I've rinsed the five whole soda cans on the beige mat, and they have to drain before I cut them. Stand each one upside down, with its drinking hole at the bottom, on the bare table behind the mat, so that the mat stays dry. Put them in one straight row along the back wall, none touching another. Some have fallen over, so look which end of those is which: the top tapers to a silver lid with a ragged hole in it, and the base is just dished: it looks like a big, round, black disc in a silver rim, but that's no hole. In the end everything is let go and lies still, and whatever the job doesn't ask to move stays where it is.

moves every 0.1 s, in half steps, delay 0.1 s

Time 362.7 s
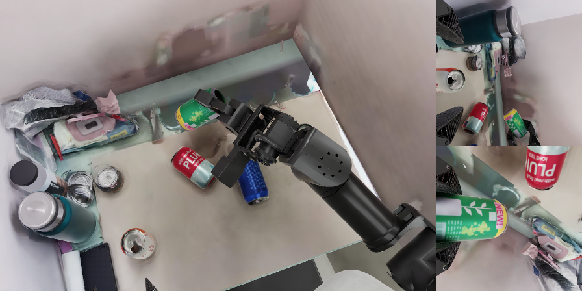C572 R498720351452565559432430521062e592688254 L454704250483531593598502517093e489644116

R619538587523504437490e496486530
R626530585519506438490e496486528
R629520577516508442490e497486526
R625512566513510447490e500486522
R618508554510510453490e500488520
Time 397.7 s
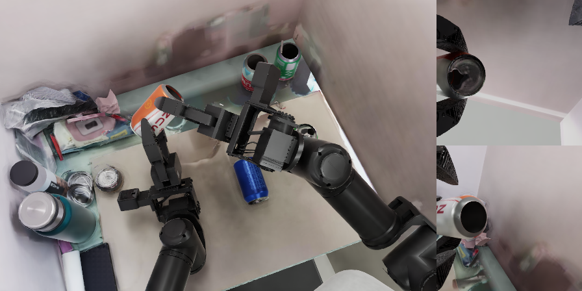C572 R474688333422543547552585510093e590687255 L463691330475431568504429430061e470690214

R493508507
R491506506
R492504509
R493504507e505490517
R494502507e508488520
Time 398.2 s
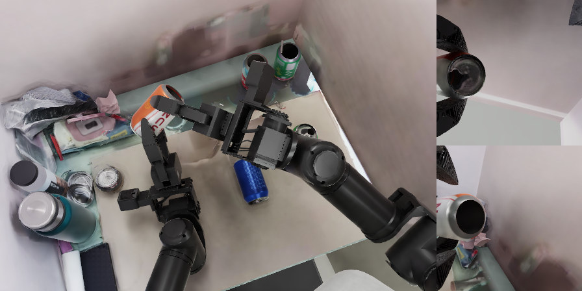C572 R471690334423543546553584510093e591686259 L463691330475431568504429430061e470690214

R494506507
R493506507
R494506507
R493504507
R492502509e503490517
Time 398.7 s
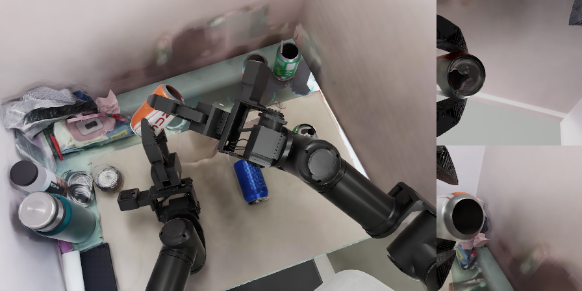C572 R470691335423543546553584510093e592684261 L463691330475431568504429430061e470690214

R494502507e506488520
R499504506500500498460
R499504504500500498460
R501500504500500498460
R502500502500500498471
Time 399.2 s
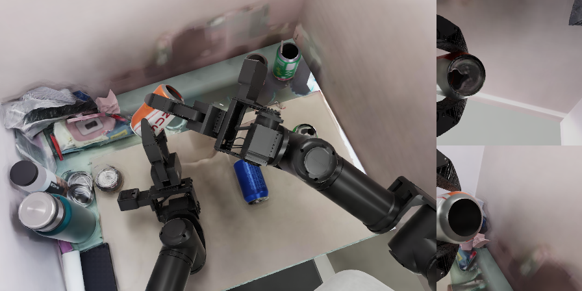C572 R469691336423544546553584510062e592683263 L463691330475431568504429430061e470690214

R502500502500500500483
R502500502500500500483
R502500502500500500483
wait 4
L500500500500500500526
L500500500500500500526
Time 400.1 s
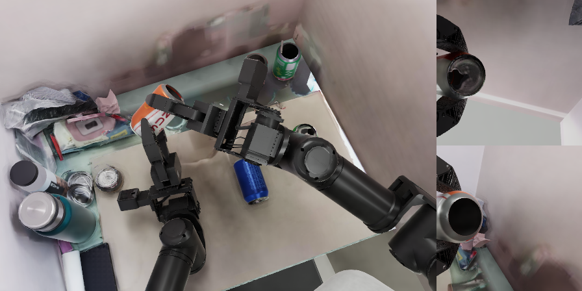C572 R469691336423544546553584510062e592683263 L463691330475431568504429430064e470690214

L500500500500500500522
L500500500500500500509
hold
hold
hold
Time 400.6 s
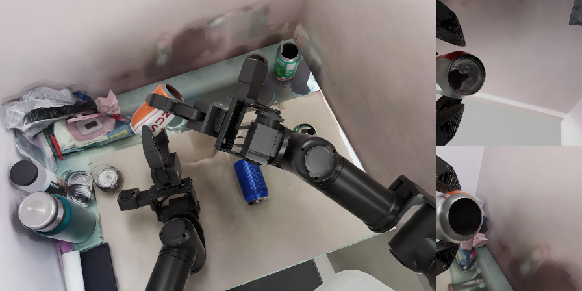C572 R469691336423544546554584510062e592683263 L464691330475431568504429430086e470690213

hold
L492512490
L484522478
L471538463
L464544458
L473532472e476500489
L488514469498496498506e476504477
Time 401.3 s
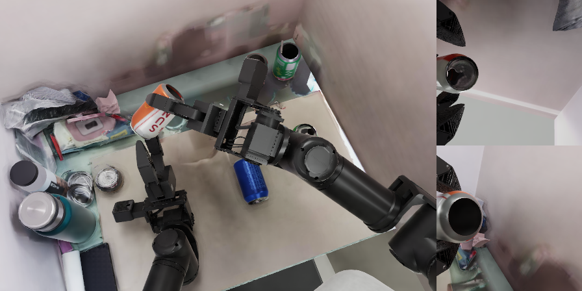C572 R469691336423544546554584510062e592683263 L458698323474431568504429430086e467691209

L505498464500500500506
L506502460500500498505
L500504467
L500500482500498498500
L499500485
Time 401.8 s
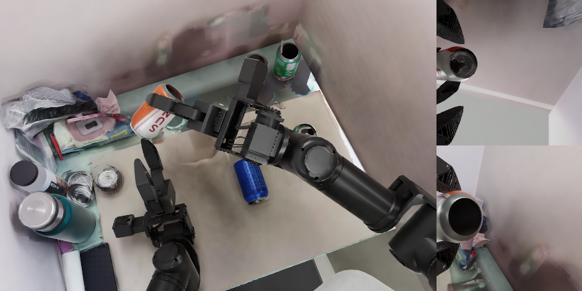C572 R469691336423544546554584510062e592683263 L459698315473431567504429429092e464692203

L501500484500500502500
L501502484e478498489
L501502486e475496491
L509496487499504504500
L507496487
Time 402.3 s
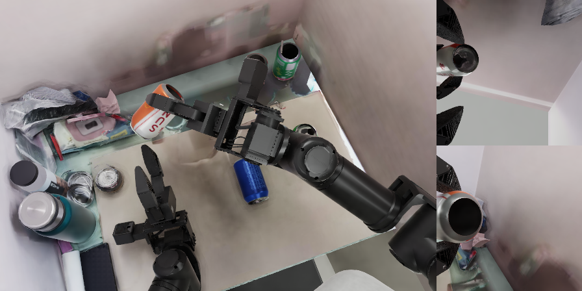C572 R469691336423544546554584510062e592683263 L460697312474431568504429429092e461692201

L502502490
L501502496
hold
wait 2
R501516504502502492490e498498502
R511560517507506475490e494494511
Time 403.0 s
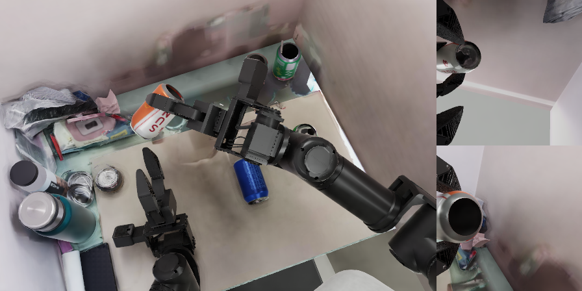C572 R470693337424545547556583510062e592682264 L460698311475431568504429430092e460692199

R529608530513512454490e490488518
R556638544521516437490e489482526
R584636560529518426490e488478530
R608612573538522424490e487476532
R615572576543522429490e489474533
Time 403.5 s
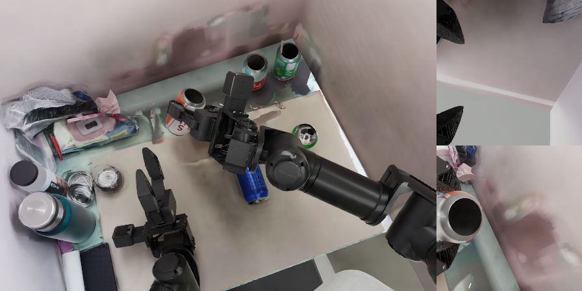C572 R488722351467563570592537511062e589678270 L460698311475431568504429430092e460692199

R608536569541518437490e492476529
R587508556536512452490e494482521
R550496535524506472490e497488514
R520500512508502489490e499494506
hold
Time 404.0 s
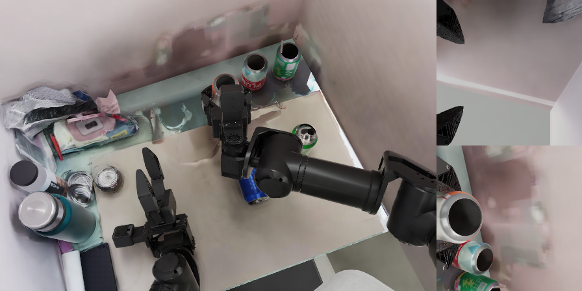C572 R507726363495549587600500505062e587674275 L460698311475431568504429430092e460692199

hold
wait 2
R496506507e492500500
R492520527e474500499
R488536547e453500499
R489546555e441498498
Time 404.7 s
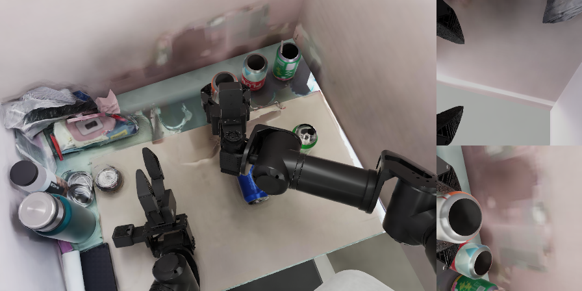C572 R505730368495549587600501506062e583674275 L460698311475431568504429430092e460692199

R494548552e437496497
R498542540e445496497
R501528525e464496497
R500512508e482498498
hold
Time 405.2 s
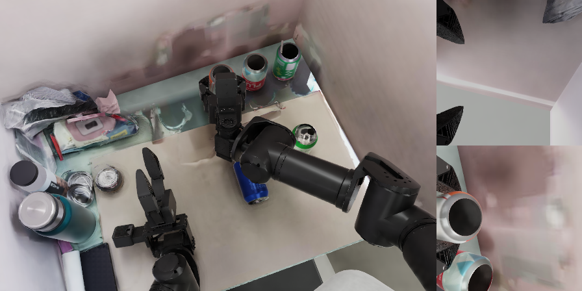C572 R504739377495549587600500505062e573674274 L460698311475431568504429430092e460692199

hold
hold
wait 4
R500498500500500500518
R500498500500500500518
R500500500500500500515
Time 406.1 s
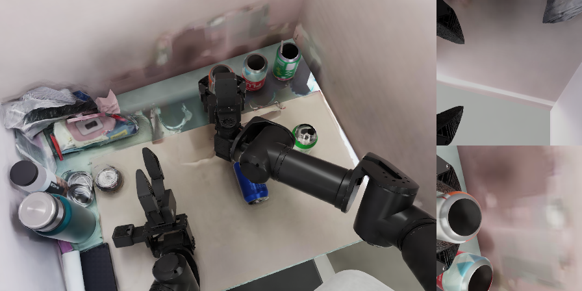C572 R504739377495549587600500505072e573674274 L460698311475431568504429430092e460692199

R500500500500500500507
hold
hold
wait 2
R500488498
R501478494
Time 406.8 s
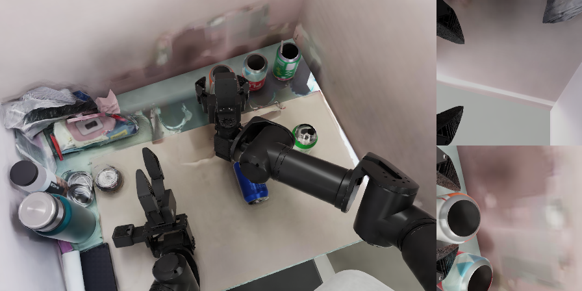C572 R504738377496549587600500505079e573673274 L460698311475431568504429430092e460692199

R501478496
R499478496
R501474494
R499470494
R501470494
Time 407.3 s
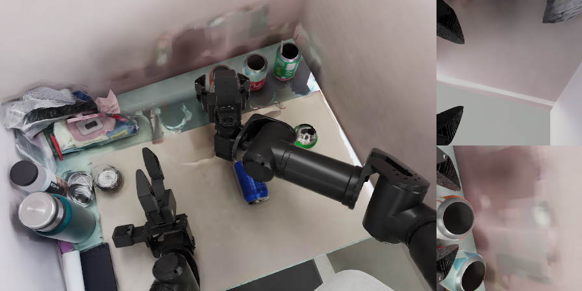C572 R504732375496549587600500505079e578673276 L460698311475431568504429430092e460692199

R499480496
R501480496
R501476494
R501470496e515486515
R499470496e515484517
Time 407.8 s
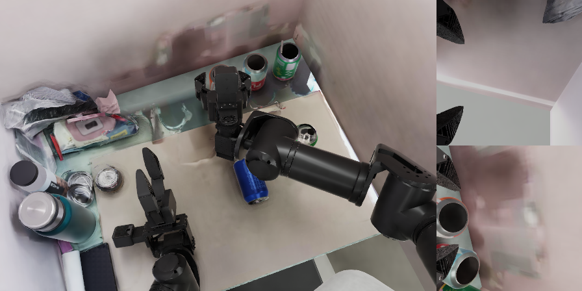C572 R504726374496550587600501505079e581672277 L460698311475431568504429430092e460692199

R499476496
R498476498500500500514
R500474498500500500514
R500468500502500500511
R500478500500500500505
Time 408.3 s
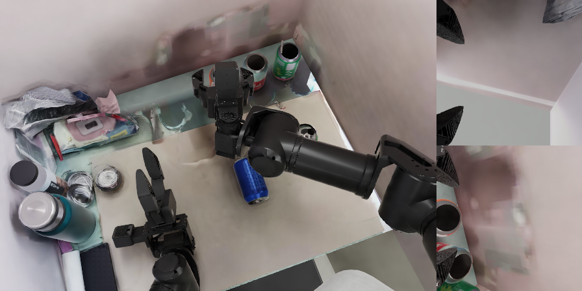C572 R504719373496549587600500505091e583669280 L460698311475431568504429430092e460692199

R498492500
hold
hold
hold
R502504492e503504496
R498514471498500502500e506518483
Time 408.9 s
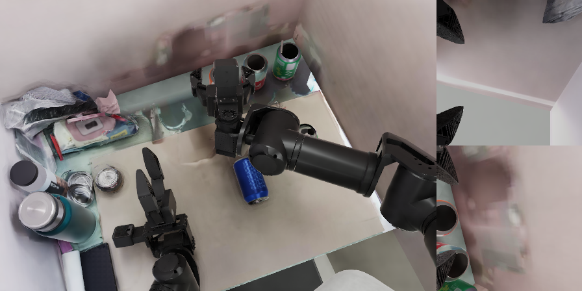C572 R504718373496549587600500505093e584671278 L460698311475431568504429430092e460692199

R495530444495500503500e507538465
R498542418493504507500e511554445
R506544401492508509500e513562427
R523544395490512508500e518566412
R548540395490518508500e523566397
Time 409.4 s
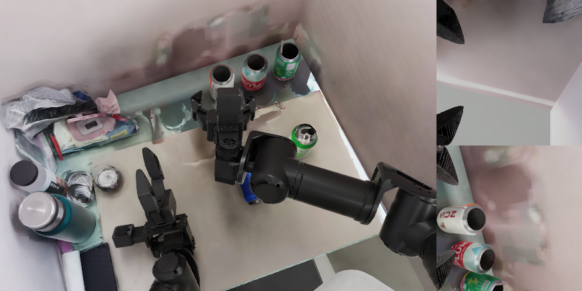C572 R506725354498552586600505499093e587681265 L460698311475431568504429430092e460692199

R575532403493526507500e527560387
R598528408493530503500e528550381
R618522414492534500500e531538380
R630516420495536497500e530526384
R630510431495534493500e528516393
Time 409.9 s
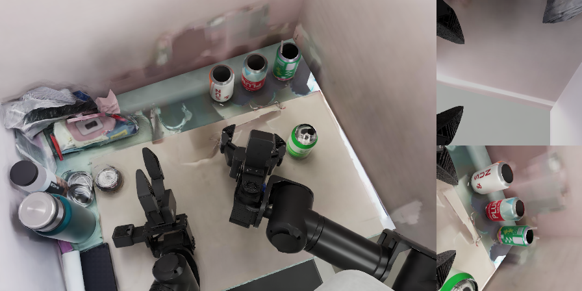C572 R532728333521554581596505472093e593692239 L460698311475431568504429430092e460692199

R619510436495530493500e525508409
R595504452497524495500e520502431
R558504467497514495500e513500458
R523502486e506500481
R505502495
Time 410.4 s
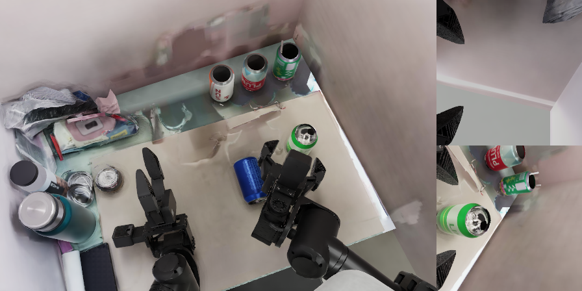C572 R551729323537555575590500456093e597694224 L460698311475431568504429430092e460692199

hold
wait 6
R504508509
R509514518
R512516523
R513514525
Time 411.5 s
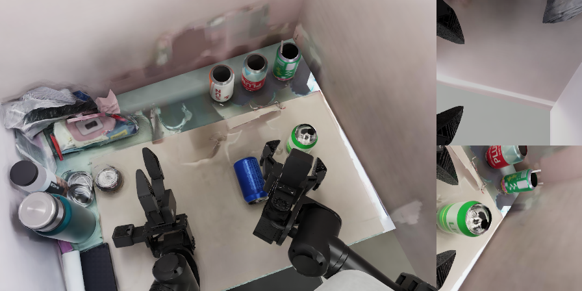C572 R552732326537555575590500456093e597694224 L460698311475431568504429430092e460692199

R510512520
R512512521
R512514523e497500504
R513514525e497500505
R512516523
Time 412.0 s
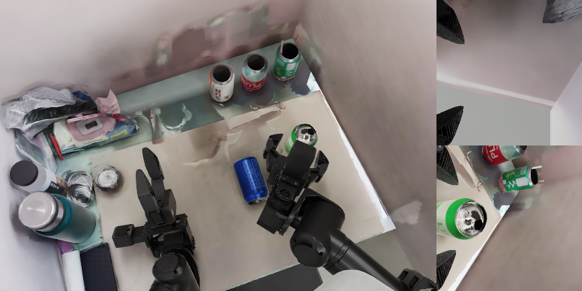C572 R555735331537555575590500456093e597694226 L460698311475431568504429430092e460692199

R511516525
R512512521
R511510518
R510510520
R507506514502500500460
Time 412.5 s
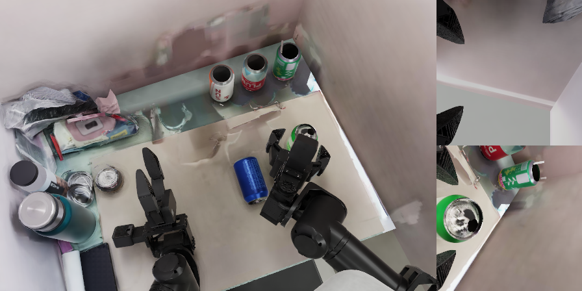C572 R557739335537555575590500456093e597694227 L460698311475431568504429430092e460692199

R505502507502500500460
R502502502500500500460
R502502500500500500471
R502502500500500500482
R502502500498500500482
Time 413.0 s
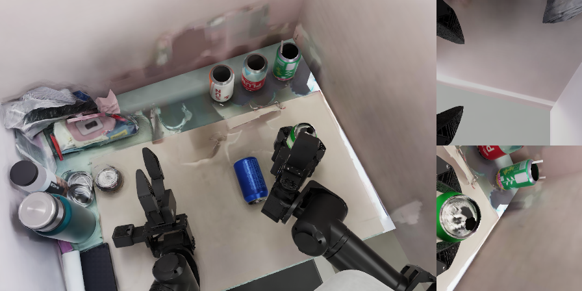C572 R557739336536554576590501456063e597694228 L460698311475431568504429430092e460692199

R502502500498500498482
R502490500
R502478500
R502474502
R501472504
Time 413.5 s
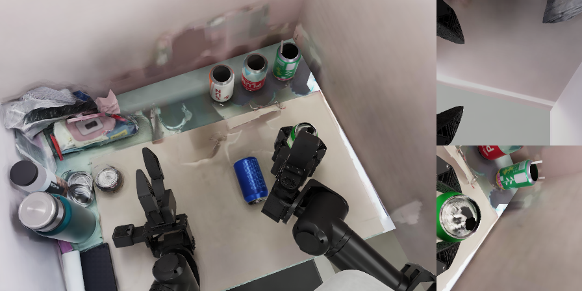C572 R558736336537555575590499456062e597694228 L460698311475431568504429430092e460692199

R502470502
R501466504
R501466504
R501466504
R501466504
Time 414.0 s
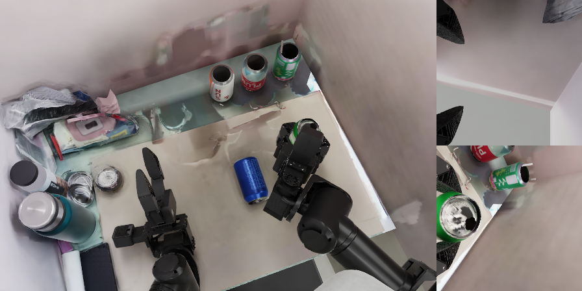C572 R558729336537555575590499456062e598693229 L460698311475431568504429430092e460692199

R501466504
R501472504
R499486504
R501494504
hold
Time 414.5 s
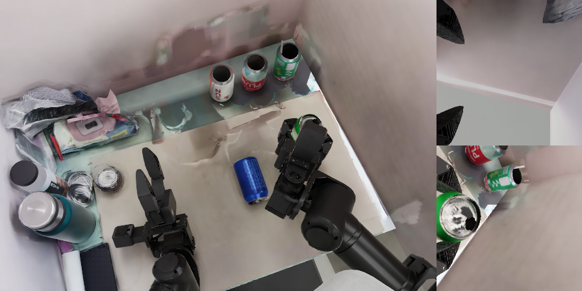C572 R558724336537555575590500456062e599693231 L460698311475431568504429430092e460692199

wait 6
R498502502499500504490e500500500
R494506509496502511490e497500505
R486508518491502523490e495500513
R478506528489502533490e494498521
R473500533488504540490e493498525
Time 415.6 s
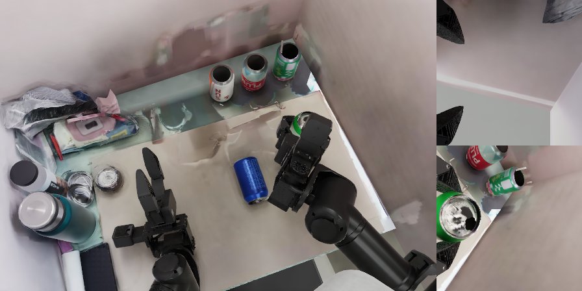C572 R555726339528564571589510456062e598693233 L460698311475431568504429430092e460692199

R466490536486504548490e490498529
R459478539487502553490e492496529
R459464541489502553490e492496529
R458452538492502551490e490496529
R460446535492500547490e492494527
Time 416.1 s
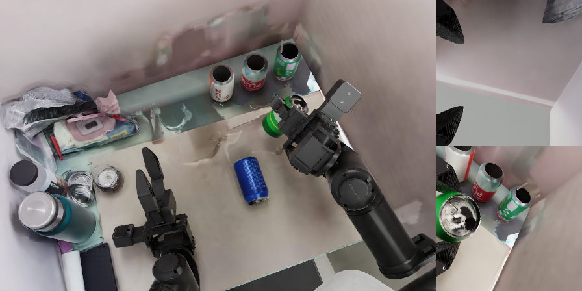C572 R543720347495578562576544452062e596692240 L460698311475431568504429430092e460692199

R468448528496500542490e493496523
R477456524498500532490e495496515
R485474513498500518490e496498509
R494488507501500506490e497500505
hold
